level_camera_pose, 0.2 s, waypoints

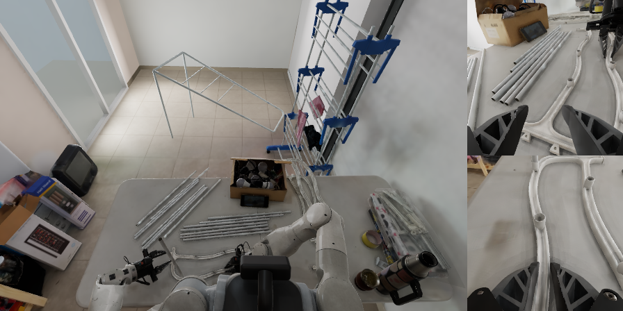R -20 1184 319, -70 71 -8, -12 -1 99, 15. L -308 1115 357, 73 45 51, 50 15 -85, 39. Camera 1196, 1 74 68, 100 -1 0
R495796330430571492488499599015 L423779339573545551550515415039

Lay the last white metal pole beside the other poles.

R495796330430571491487500599000 L422778339573541554553515417040
